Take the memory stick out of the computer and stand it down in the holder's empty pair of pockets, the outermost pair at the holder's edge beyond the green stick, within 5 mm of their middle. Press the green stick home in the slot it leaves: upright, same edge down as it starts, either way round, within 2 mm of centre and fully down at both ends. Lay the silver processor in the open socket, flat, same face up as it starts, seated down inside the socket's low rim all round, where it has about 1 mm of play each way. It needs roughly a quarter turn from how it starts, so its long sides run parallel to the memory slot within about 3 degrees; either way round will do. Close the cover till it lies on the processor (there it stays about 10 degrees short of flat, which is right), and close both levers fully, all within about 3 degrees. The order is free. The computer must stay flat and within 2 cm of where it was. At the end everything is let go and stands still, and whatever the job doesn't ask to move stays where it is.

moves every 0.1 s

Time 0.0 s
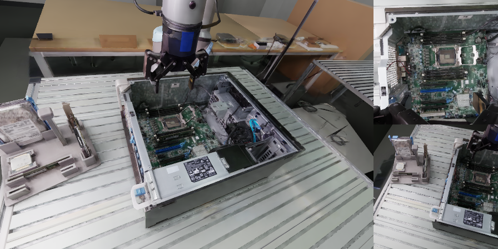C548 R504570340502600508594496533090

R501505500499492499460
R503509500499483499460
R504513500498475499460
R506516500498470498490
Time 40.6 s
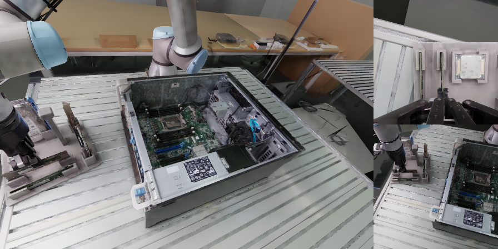C548 R421614302501600500440500580001

R499480499
R499485499
R499490499
R499493499
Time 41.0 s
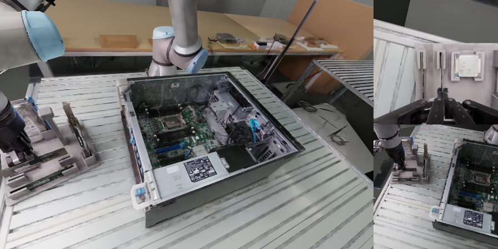C548 R421610302500600500440500580001

R499495499
R499497499
hold
hold
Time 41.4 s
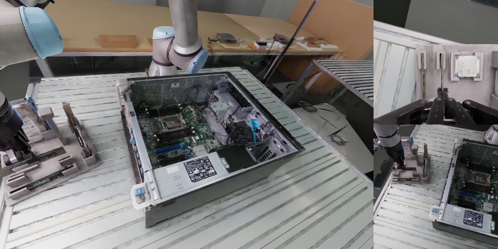C548 R421609302500600500440500580001

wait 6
R501502501
R501496501
R501489501
R501483501
R500477500
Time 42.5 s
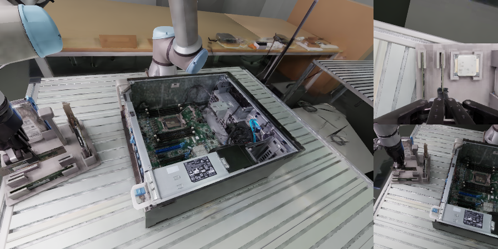C548 R421608302501600500440500580001

R499473499
R499472499
R499472499
R499472499
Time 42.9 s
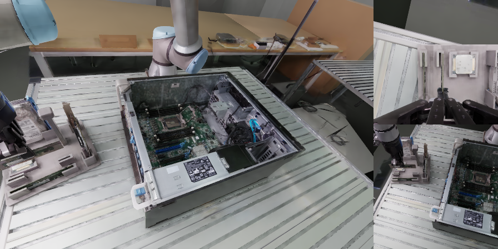C548 R421602302501600500440500580001

R500472499
R500472500
R500472500
R500471500
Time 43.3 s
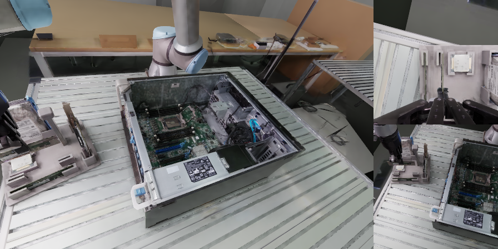C548 R421596302501600500440500580002

R500471500
R500472500
R502472500
R503472501
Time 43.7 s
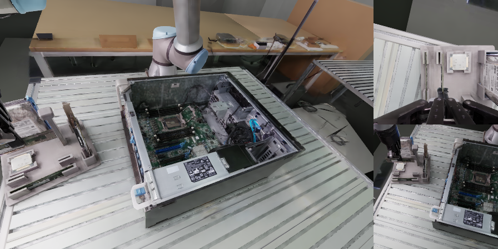C548 R421590302501600500440500580002

R504472501
R506473502
R508473502500501500499
R509474503
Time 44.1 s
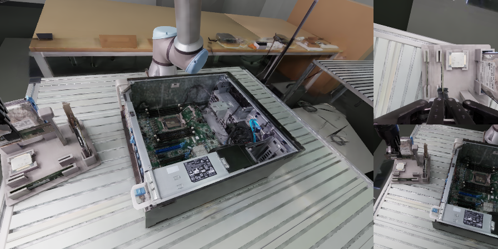C548 R423585303501600500440500580002

R512475504
R514477505499501501499
R515478505
R517480506499501501499
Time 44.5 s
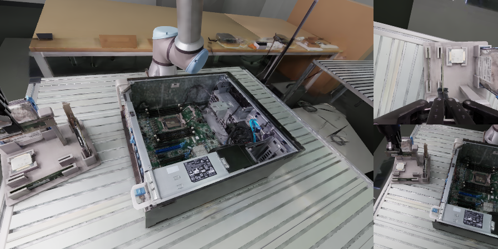C548 R425579304500600500441500581002

R519483508
R520485508500502500499
R521487509
R522489509
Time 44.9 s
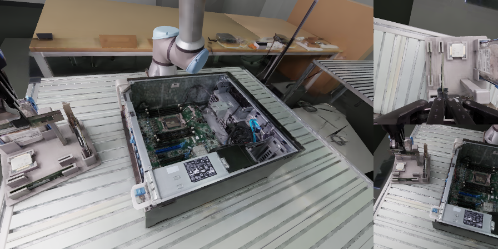C548 R430576306500600500442500582002

R523491509
R523492509500502500499
R523494510
R523495510
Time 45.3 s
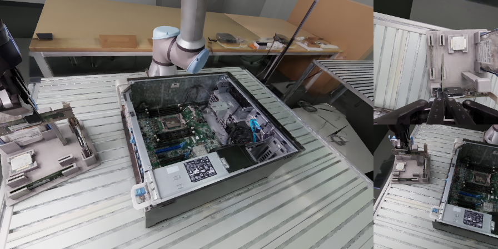C548 R435575308500600500443500582002

R524496510
R524497510500502500499
R524497510
R524497510
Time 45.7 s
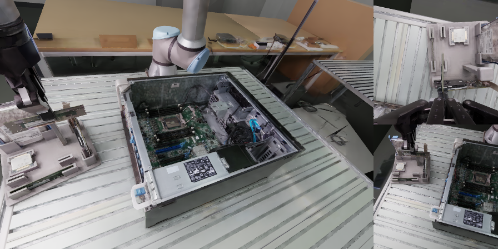C548 R441575310501600500444500583002

R524497510499502501499
R523497509
R523498509
R523498510500502500499
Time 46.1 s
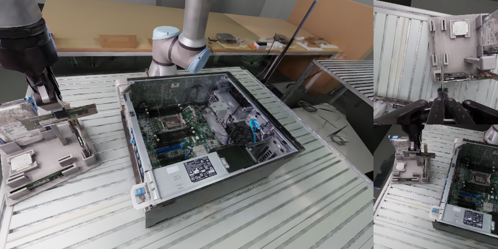C548 R446574312500600500446500584002

R523498510
R524498510
R524498510500502500499
R524498510
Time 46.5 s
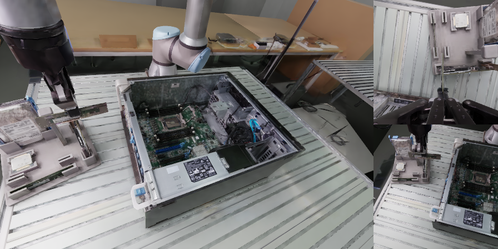C548 R451574315500600500447500585002

R524498510
R523498510500502500499
R523498510
R523498510
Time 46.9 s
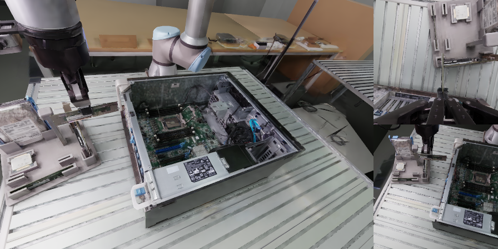C548 R457574317501600500448500586002

R524498510500502501499
R524498510
R524498510
R524498510499502500499
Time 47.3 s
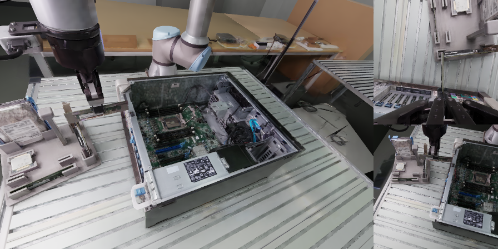C548 R463574319500600500450500586002

R524498510
R523498510
R523498509499502500499
R523498509
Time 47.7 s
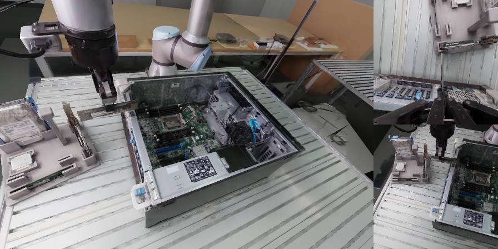C548 R468574322500600500451500587002

R523498509
R523498510500502500499
R524498510
R524498510
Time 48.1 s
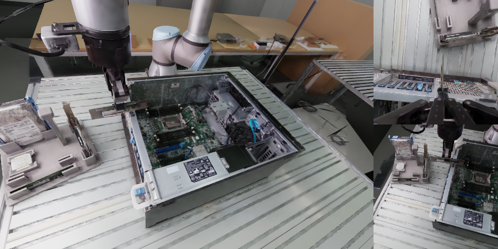C548 R473574324500600500452500588002

R524498511
R523498510500502500499
R523498510
R523498510
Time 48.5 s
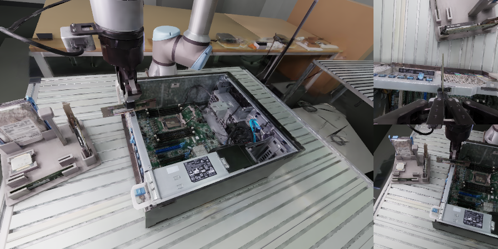C548 R479574326501600500454500589002

R524498510
R524498511500502501499
R524498511
R524499511
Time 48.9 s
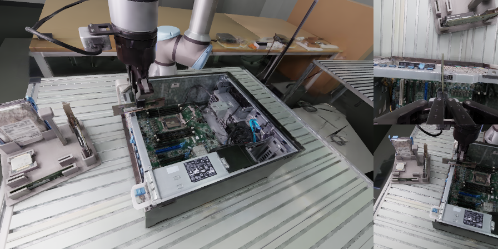C548 R484574328500600500455500589002

R523499511500502500499
R523499510
R523499510
R523499510500502500499
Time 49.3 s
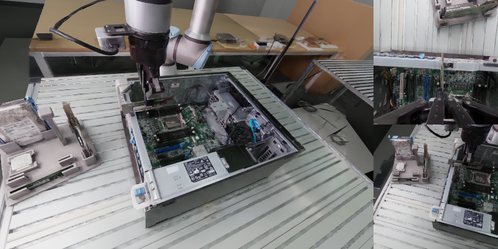C548 R490574330500600500456500590002

R523499510
R524499511
R524499511500502500499
R523499511
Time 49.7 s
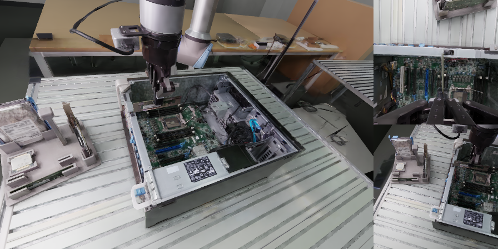C548 R495574333500600500458500591002

R523500510
R523502510499502500499
R522503510
R522505510
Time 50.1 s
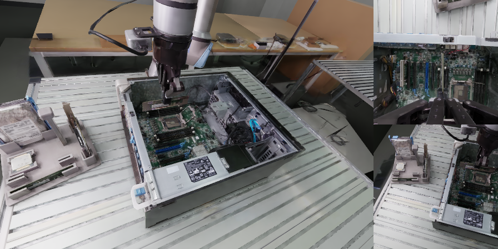C548 R501575335500600500459500591002

R522507509
R521508509500501500499
R520511508
R519513508500501500499
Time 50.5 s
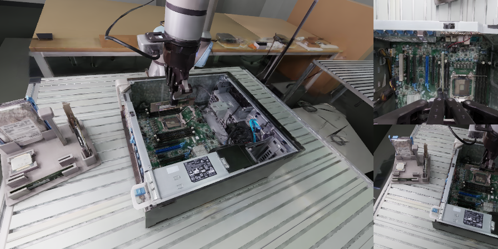C548 R506577337500600500460500592002

R517514508
R515516507500501500499
R514518506
R512519505
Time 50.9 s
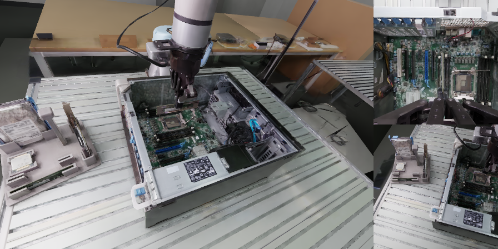C548 R509581338500600500461500592002

R510521504500501501499
R508522503
R507523503
R505523503
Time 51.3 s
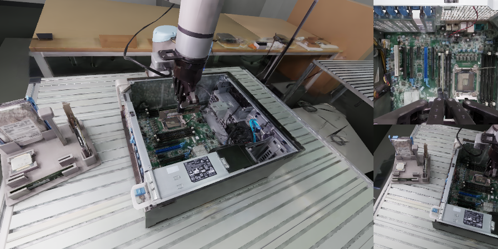C548 R511586339500600500461500592002

R504524502
R503524501
R502524501
R501524501
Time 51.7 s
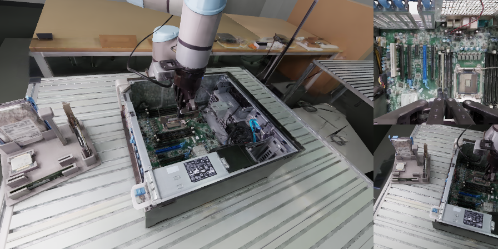C548 R512592340500600500462500592002

R501524501
R501524501
R501522500
R500521500
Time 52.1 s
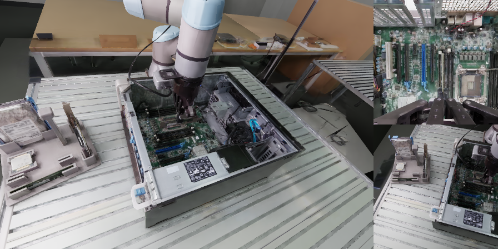C548 R512598340500600500462500592002

R500518500
R500517500
R500515500
R500514500
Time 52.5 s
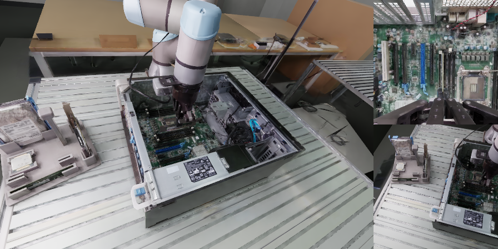C548 R512602340500600500462500592002

R500512500
R500511500
R500510500
R500509500
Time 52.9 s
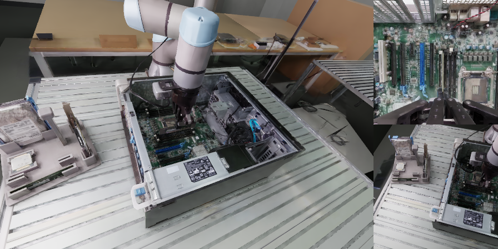C548 R512605340500600500462500592002

R500508500
R500507500
R500507500
R501506500
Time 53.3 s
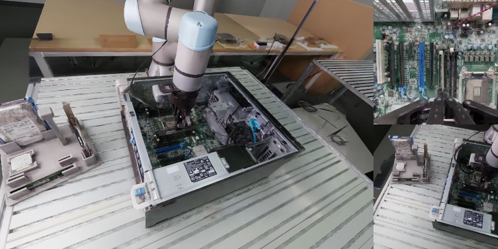C548 R512607340500600500462500592002

R501505500
R501505500
R500504500
R500504500
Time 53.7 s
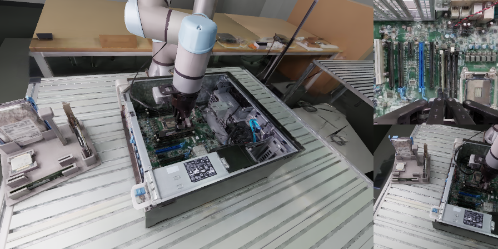C548 R512609340500600500462500592002

R500504500
R500504500
R500504500
R500504500
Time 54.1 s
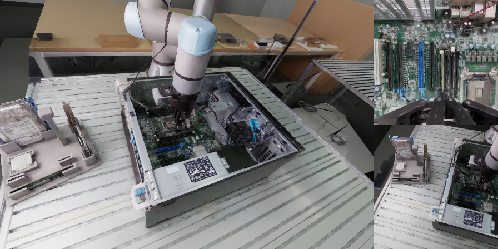C548 R512610340500600500462500592002

R500504500
R500504500
R500503500
R500502500
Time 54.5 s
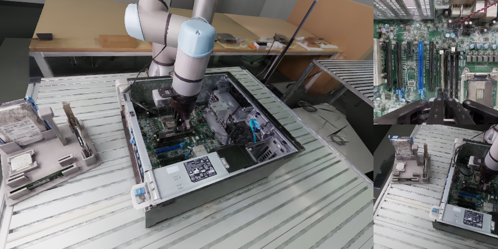C548 R512611340500600500462500592002

hold
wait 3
R502501501501501495499
R503502501503501491499
R503504501505501488499
